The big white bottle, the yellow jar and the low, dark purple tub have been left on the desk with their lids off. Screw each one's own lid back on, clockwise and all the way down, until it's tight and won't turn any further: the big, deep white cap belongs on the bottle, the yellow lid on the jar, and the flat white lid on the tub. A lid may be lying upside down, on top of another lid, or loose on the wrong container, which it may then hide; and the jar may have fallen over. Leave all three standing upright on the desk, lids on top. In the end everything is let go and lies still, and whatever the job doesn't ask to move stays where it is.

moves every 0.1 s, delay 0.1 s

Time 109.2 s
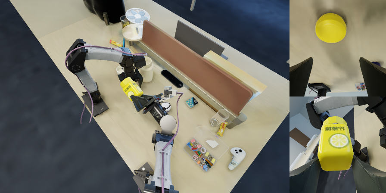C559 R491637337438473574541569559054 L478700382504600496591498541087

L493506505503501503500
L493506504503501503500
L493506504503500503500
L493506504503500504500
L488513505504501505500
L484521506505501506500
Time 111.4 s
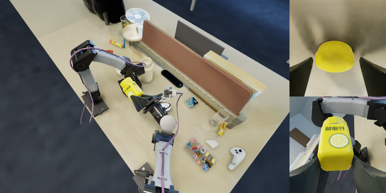C559 R491637337438473574541569559054 L475717383501600499591500541087

L491506504503501504500
L491505504503501504500
L491506504503501504500
L491505504503501503500
L491505504503501504500
L491506504503501504500
L491505504503501503500
L491505504503501504500
L491505504503501504500
L492505504503501503500
L492505504503501503500
L491505504503501504500
L491505504503501504500
L492505504503501503500
L492505504503501503500
L491505504503501503500
L491505504503501503500
L491505504503501504500
L492505504503501503500
L492505504503501503500
L492505504503501503500
L492505504503501503460
L492505504503501503460
L493504504503501503460
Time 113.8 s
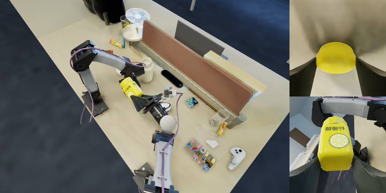C559 R491637337438473574541569559054 L474718383500600499591500541067

L493503504503501503460
L493503504503501503460
L494503504503501503460
R504503500503501496490 L494498504503501503490
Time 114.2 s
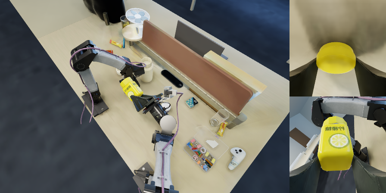C559 R491637337438473574541569559054 L474718383500600499591500541064

R509506499505503493490 L494493504503501503490
R515512497509505488490 L495482504503501502490
R520519496512506483490 L496472504
R521520495514506480490 L508459502500502493490
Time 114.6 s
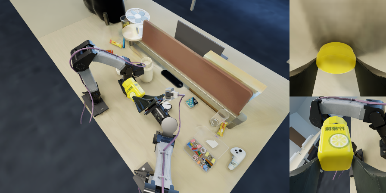C559 R495638337440472575548562562054 L471716383494600499591506541064

R520523495513506479490 L517450499497503486490
R514521498508504484490 L516458497496503487490
R513522499507504485490 L516460491491504483490
R514522499508504485490 L516459486487506481490
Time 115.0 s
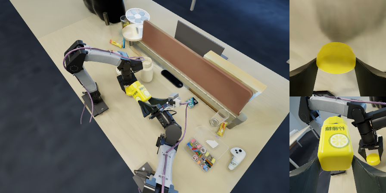C559 R501641334440471574562542566054 L472706382501600498592500539064

R514521500506504487490 L516453482485508477490
R511520501504504489490 L518449479484509475490
R507515502501502493490 L517446477483510474490
R504511502500501495490 L516444476482510475490
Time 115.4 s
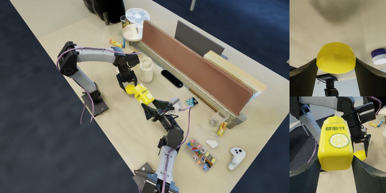C559 R504644333440472575569528567054 L474696378518597486593488534064

R503509503 L514456482486508480490
R503509503 L513454482487508480490
R503508503 L512450481486508479490
R503508503 L511454484488506481490
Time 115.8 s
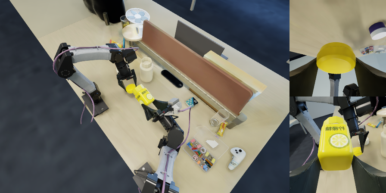C559 R505644333439473574570525567054 L476686373531591471593479530064

R503508503 L512450483488507478490
R503508503 L511447481486507477490
R503508503 L510453484488506480490
R502507503 L509449482487506479490
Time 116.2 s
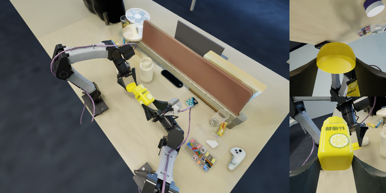C559 R505645333439473574570525567054 L479676369542581459590467529064

R502506502 L508445481486507477490
R501504501 L507452485489506481490
R501503501 L504449484487508479490
R500502501 L502446483485509478490
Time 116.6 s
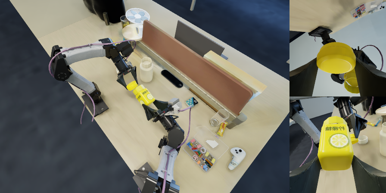C559 R505646333439474575570525566054 L481667365551569449586457528064

R500502501 L500439483483510475490
R500502501 L499433484483511473490
R500502501 L499433484483511472490
R500502501 L500437485483511472490
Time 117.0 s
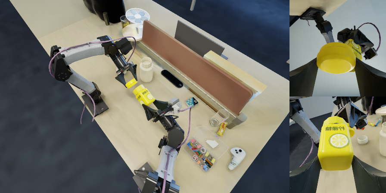C559 R505646333439474575570525566054 L481655361557552436580448529064

R500502501 L499449488486508477490
R500502501 L503461486489507482490
L505470483492506486490
L503477480491505492490
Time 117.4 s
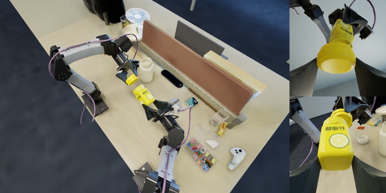C559 R505646333439474575570526566054 L484646358561534429569433528064

L499483482489504499490
L498488485490503502490
L499490487491502502490
L499491487493502501490
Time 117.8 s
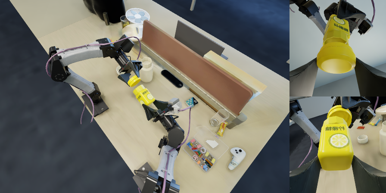C559 R505646333439474575570526566054 L487644354561529426566431528064

L498491488494502502490
L498493490495501502490
L500495491496501502490
L498495492496501502490
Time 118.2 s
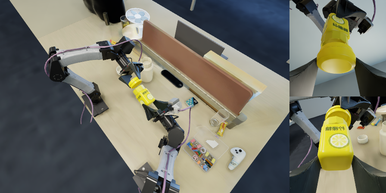C559 R505646334439474575570526566054 L488643352560527425567432529064

L497494494496501501490
L496494496497501500490
L495493496
L495493496
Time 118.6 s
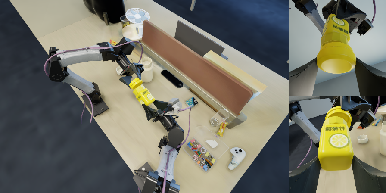C559 R505646334439474575570526566054 L488643351560527425568433531064

L495493496
L495493496
L495493496
L495493496
L495494497
L497495497
L498497498
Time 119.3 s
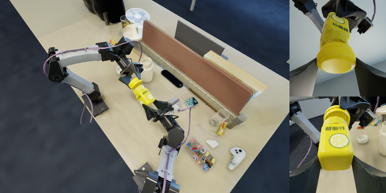C559 R505646334439474575570526566054 L488643350561526425567433531064

L498497498
L498497498
L498497498
L498497499
L498497499
L498497499
L498497499
L498497499
L498497499
L498498499
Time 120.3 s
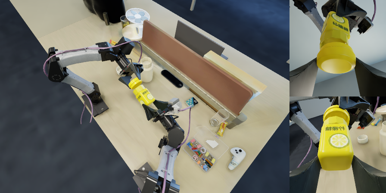C559 R505646334439474575570526566054 L488642350560526424568433531064

L499498499
hold
hold
hold
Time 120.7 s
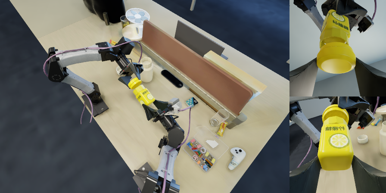C559 R505646334439474575570526566054 L487642350560525424568433531064

L500501499
L501503497
L502505495
L502506494
L502505496
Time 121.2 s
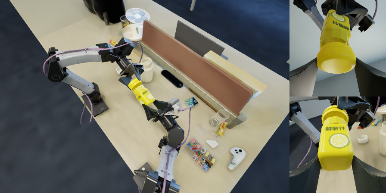C559 R505646334439474575570526566054 L488642349559524423567432530064

L503505497500498502490
L505504497500498502490
L504505498500497502490
L504505500501497503490
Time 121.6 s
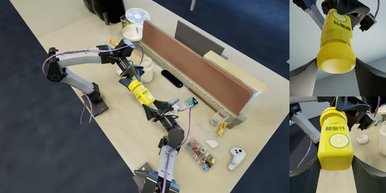C559 R505646334439474575570526566054 L488643347559523422567432530064

L503505501501497503490
L503503501501498502490
L503503501
L503503501
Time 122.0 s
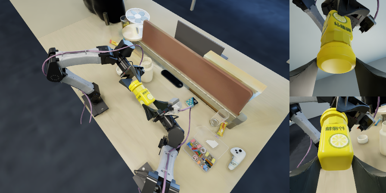C559 R505646334439474575570526566054 L488643347559523423567433531064

L503503501
L503503501
L502503501
L502503501
L502502501
L502502501
L501502501
L501502500
L501502501
L501502501
L501502501
L501502501
L501502501
L501502501
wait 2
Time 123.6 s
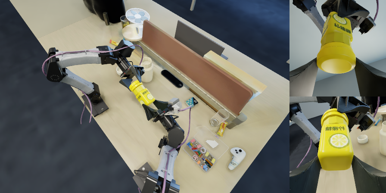C559 R505646334439474575570526566054 L488643347560524423567433531064

hold
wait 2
L502501498
L503501496
L504502494
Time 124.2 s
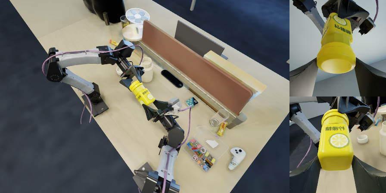C559 R505646334439474575570526566054 L489644347560525424567433531064

L505502494
L505502493
L506502493
L504501495
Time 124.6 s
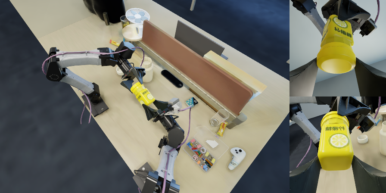C559 R505646334439474575570526566054 L490644345560525424567433531064

L504502495
L505502494
L506502493
L506502493
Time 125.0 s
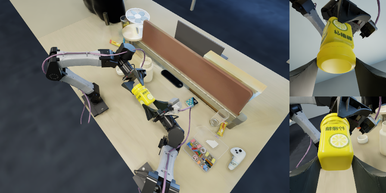C559 R505646334439474575570526566054 L492645343560525424567433531064

L506503493
L506503492
L500500500500500500490
L500500500
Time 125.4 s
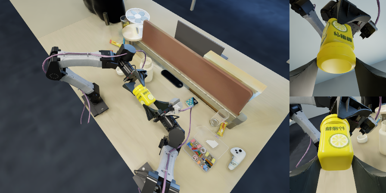C559 R506647333439475575571526566054 L493646343561524425566432531064

hold
R499498501
hold
L502500497
L505500494
L506501493
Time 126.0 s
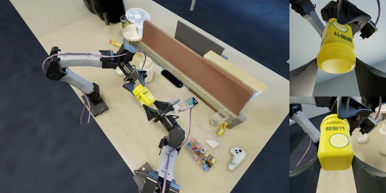C559 R506647333439475575570527566054 L493646343561524425566432532064

L507502491
L506502491508504490490
R499499501 L505501491517508479490
R499498501 L505500492525511470490
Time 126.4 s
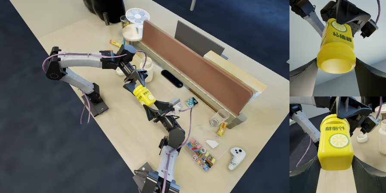C559 R506647333439475575570527566054 L493646342561524424563428528064

R499497502 L505498494530513463490
R499496502 L504496495534515457490
R498495502500500503490 L503496495536516454490
R498495502500500503490 L503496495537516453490
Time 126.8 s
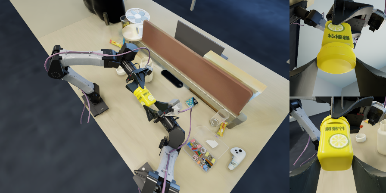C559 R506648333439476575572524566053 L494648343560525424542409503064

R499495502500500504490 L503496495537516453490
R499495502500500504490 L504496495537516453490
R500496502499500504490 L504496495536517453490
R500496503499501504490 L504497496536517453490
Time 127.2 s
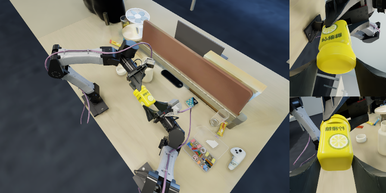C559 R506648333438475575571523566053 L496648344560526424503405470064

R500495503499500504490 L503496496536517453490
R500495503499500504490 L503496495537517453490
R500494503499500504490 L503495495537517452490
R500493503499501504490 L503494496537517452490
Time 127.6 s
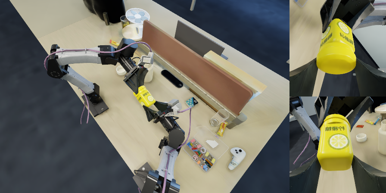C559 R506648333438476575571523566053 L497648345560526424463425445064

R500493503500501504490 L503494496536517453490
R501492503500501504490 L503494496536517453490
R501492502499501505490 L500500500500500500490
R501493502498500506490 L500500500500500500490
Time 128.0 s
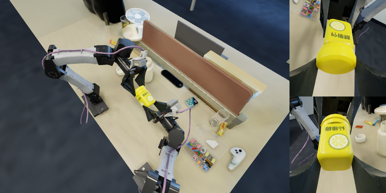C559 R506648333438476574572521567053 L498647345560528425436460434063

R501493502498500506490 L500500499497499503490
R502493503500501503490
R502493503500501503490
R502493503500501503490 L501501499502502497490
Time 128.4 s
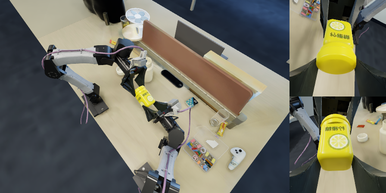C559 R505648333438475575570524567053 L498647345560528425437458434063

R502493503500501503490 L502501498505503494490
R502493503 L502501498507504491490
R502493503500501503490 L502501498510505488490
R502493503500501503490 L501501498512505486490
R502493502499501504490 L501500498513506484490
R502493502498501505490 L501500497514507482490
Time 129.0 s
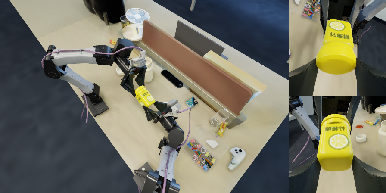C559 R505648333438476574572521567053 L498647345560528425435462434063

R502493502498501506490 L501500497515507481490
R502493502497500507490 L501500497515508481490
R502493502497501508490 L502500497515508481490
R502493502496500509490 L501500497516509480490
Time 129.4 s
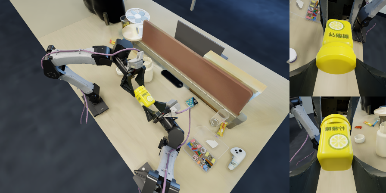C559 R505648333437476574572517567053 L498647345561529426431472433063

R502493502495500510490 L500500500500500500490
R502494502494500511490 L500500500500500500490
R502494502494500511490
R502494503495501509490
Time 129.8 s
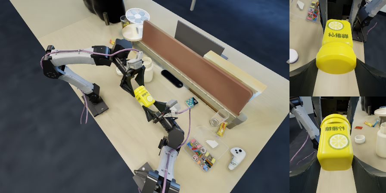C559 R505648333437476574572518567053 L498647345561528426431473433063

R503494503496501508490 L501500501502501497490
R503494503496501508490 L502501500505502494490
R503494503496501508490 L503501498508504491490
R503494503496501508490 L502501498510505488490
R503494503496501508490 L502501499512506485490
